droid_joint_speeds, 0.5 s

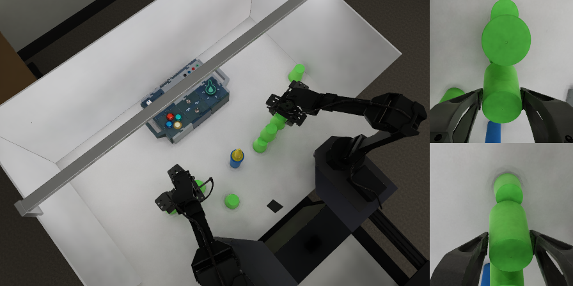R joints 16 -5 43 -1 51 93, 261 -220 147, 0 0 -100, -97 -25 0, 50. L joints -15 -4 40 0 53 -105, 277 222 151, 1 -1 -100, 100 0 1, 50. Camera 120 227 1275, 19 -16 -97, -64 -77 0

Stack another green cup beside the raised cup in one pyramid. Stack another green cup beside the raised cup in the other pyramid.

[0.00, 0.00, 0.00, 0.00, -0.01, 0.01, 0.12, 0.00, -0.01, 0.01, 0.00, -0.01, 0.00, 0.13]
